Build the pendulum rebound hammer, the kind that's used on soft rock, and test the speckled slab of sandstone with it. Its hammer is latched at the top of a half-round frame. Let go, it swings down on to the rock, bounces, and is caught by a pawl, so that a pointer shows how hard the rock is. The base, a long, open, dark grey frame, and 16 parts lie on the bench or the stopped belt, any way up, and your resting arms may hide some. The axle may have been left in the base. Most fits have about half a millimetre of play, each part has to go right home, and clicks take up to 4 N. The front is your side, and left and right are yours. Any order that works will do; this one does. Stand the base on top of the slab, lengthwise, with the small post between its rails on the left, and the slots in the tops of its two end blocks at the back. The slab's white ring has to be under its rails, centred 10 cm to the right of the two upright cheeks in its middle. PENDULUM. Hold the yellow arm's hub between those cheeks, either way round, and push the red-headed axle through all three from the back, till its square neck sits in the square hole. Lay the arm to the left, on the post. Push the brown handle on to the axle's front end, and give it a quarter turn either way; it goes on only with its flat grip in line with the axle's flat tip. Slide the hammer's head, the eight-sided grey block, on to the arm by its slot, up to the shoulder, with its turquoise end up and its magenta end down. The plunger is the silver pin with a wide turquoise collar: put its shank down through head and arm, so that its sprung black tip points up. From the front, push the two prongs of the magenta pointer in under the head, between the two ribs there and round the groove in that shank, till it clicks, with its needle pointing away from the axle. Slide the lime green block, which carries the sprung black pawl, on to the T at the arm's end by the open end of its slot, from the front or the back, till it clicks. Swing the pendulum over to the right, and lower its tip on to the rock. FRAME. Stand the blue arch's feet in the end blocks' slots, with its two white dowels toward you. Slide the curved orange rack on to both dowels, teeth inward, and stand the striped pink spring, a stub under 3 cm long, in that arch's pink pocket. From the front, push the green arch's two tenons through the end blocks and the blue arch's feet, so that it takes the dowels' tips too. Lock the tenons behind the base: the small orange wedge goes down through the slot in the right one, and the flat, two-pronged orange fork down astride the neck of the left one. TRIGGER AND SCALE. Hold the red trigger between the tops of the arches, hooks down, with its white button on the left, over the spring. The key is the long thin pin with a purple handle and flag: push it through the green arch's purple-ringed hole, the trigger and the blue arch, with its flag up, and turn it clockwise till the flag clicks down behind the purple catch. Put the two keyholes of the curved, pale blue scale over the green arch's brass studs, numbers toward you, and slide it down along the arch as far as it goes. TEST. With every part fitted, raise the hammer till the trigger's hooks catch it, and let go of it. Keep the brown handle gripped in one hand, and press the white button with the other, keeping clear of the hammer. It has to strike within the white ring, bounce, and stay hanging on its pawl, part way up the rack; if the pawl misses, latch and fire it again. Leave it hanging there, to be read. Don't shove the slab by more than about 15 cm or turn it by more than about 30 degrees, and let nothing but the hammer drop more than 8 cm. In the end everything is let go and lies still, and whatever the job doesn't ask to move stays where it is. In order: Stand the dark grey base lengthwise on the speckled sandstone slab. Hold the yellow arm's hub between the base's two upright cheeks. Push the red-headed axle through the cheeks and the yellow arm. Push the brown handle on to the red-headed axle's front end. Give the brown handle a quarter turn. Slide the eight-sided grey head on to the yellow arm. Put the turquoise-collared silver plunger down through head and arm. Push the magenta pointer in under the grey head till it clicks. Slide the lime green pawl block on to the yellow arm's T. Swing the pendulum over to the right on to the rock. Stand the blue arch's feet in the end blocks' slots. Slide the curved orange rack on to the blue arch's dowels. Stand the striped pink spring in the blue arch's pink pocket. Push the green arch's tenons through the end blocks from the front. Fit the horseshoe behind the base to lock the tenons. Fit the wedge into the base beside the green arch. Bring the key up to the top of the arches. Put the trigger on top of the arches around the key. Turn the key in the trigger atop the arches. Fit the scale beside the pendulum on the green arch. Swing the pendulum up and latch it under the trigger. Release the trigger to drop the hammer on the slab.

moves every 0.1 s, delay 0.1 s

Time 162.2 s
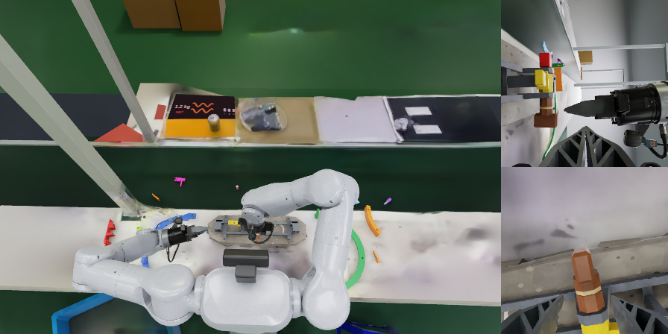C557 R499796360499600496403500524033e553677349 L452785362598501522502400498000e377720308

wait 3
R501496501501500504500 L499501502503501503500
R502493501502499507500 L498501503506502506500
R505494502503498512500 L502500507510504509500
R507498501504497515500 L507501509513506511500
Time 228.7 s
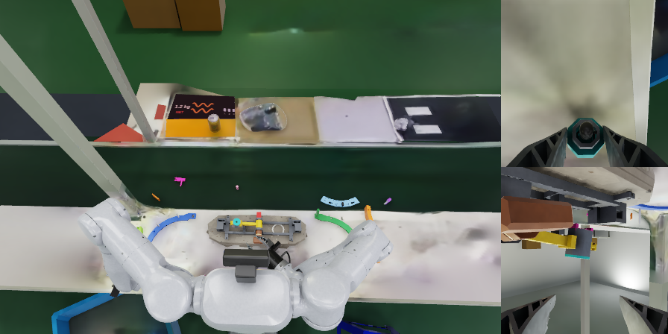C557 R494791354432514571428499431045e591730330 L350821322446583515472499404026e391692334

R510498504 L501495500
R511498506 L503493501501499499490
R514498508 L504491501
R515498509 L504491502501499498490
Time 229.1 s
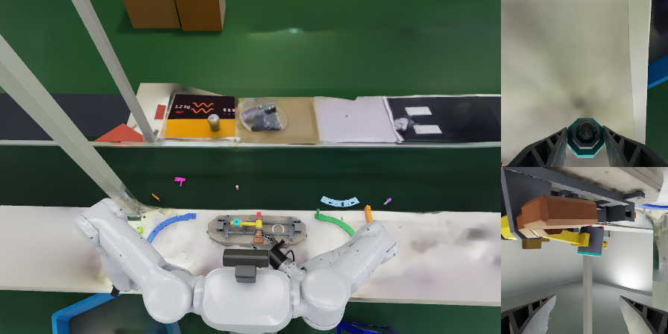C557 R498790355431514571428499431045e594726329 L351819322447583515473500404026e391689333

R515499510 L504492502
R514499510 L503491503501500498490
R514498509e511492488 L504491503
R511499507e511495488 L502493502
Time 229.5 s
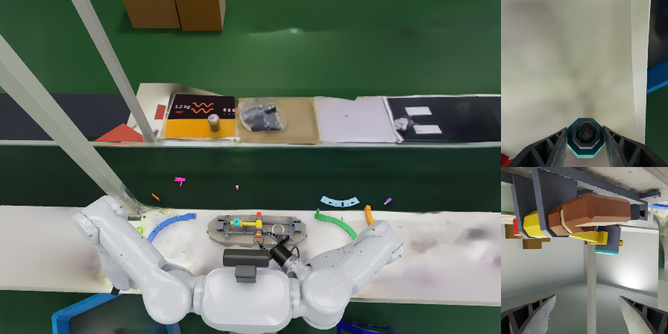C557 R503790358431515571428499430045e597722327 L353815322449585516474502404026e392685333

R513499509 L506493503501499498490
R512499508 L509492503501499497490
R513498509 L510490505501499497490
R514498509 L511490505501499497490
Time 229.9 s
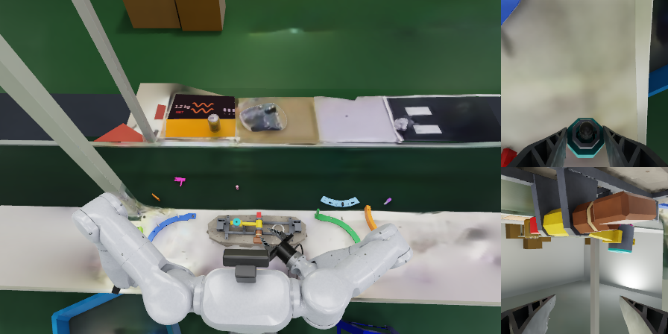C557 R507790361431515571428499431045e600720323 L357813324452586516475504403026e394681333

R514498509e509494487 L510490505501499497490
R514499509e510495485 L510490504501499497490
R515499510 L510490504501499497490
R513498508 L509491504501499497490
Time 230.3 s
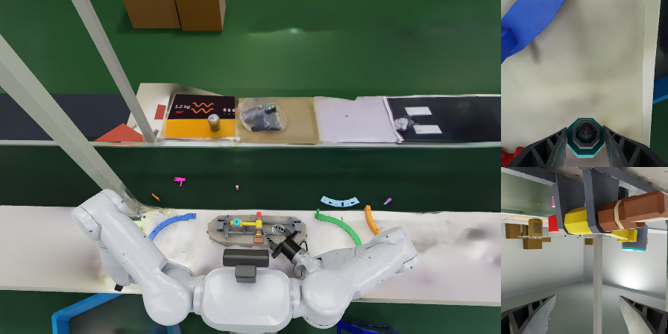C557 R512789364431515571428499431045e603717319 L361809326457588517476507403026e397676333

R512498508 L509492504500499497490
R513499509 L510492504500499497490
R514499509e508497485 L511491505501499497490
R514498509e509498483 L511491505501499497490
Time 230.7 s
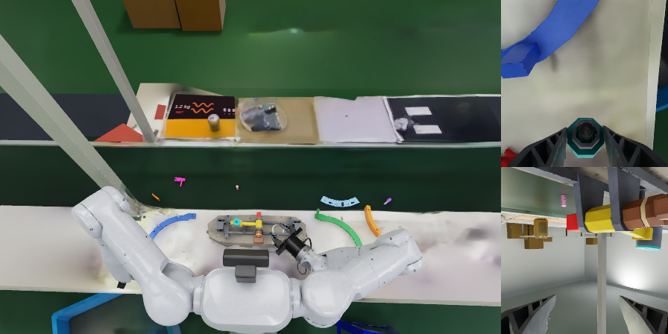C557 R516788367431514571428499430045e605715317 L366806327461590517478509403026e399671333

R516498509 L511492505501499497490
R514499509 L510492505501498497490
R513498509 L511491504501498497490
R512499508e505499488 L509492504
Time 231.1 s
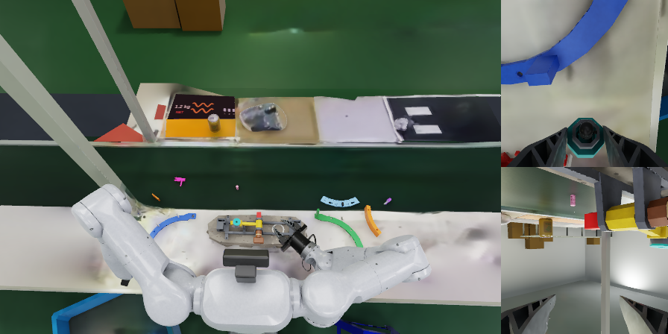C557 R521788370431515571428499431045e607714312 L371803329465592518480511403026e402667331

R512498508e505500486 L510494504500499498490
R514499508 L512495505500499497490e502490493
R514499508 L513495507501499496490e501490492
R514498509 L514495507502499496490
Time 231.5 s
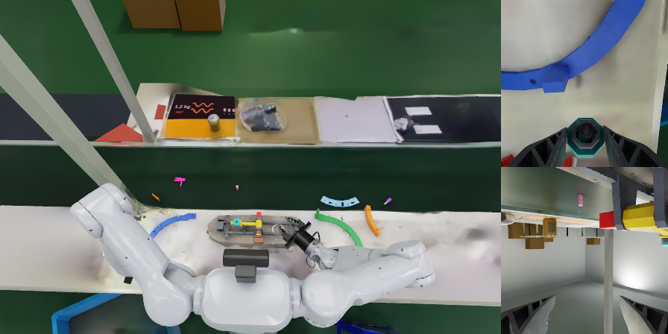C557 R526787373431515571428499431045e608713308 L375801331468593517482512402026e404663330

R514498509 L513495506501499497490
R514498509 L514495506501499497490
R514498509e504501488 L514494507501499496490
R512499508e503502488 L512495505501499497490
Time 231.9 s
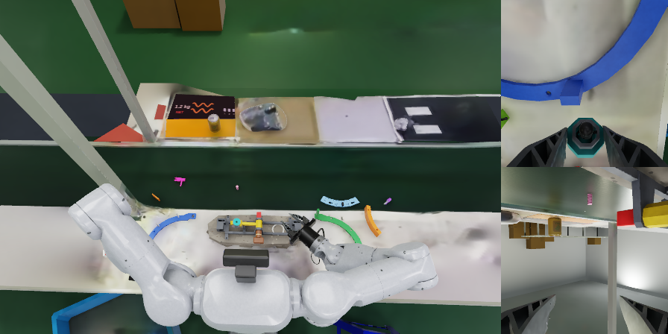C557 R530787376431514571428499430045e609712306 L381799333473595518484514402026e405660328

R511500506 L511495506501499497490
R509501504 L513496505500499497490
R508499505 L513495506501500497490
R509498506 L514495506501500496490
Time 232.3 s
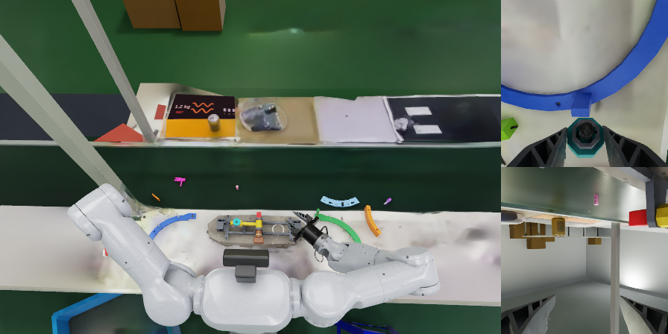C557 R534787378432515571428499431045e610712304 L385797335477595518486515402026e407657326

R508498506 L513495506501499497490
R509498506 L513495507501499497490
R508498506e502502493 L514496506500499496490
R508498505e502503493 L512496506500499497490
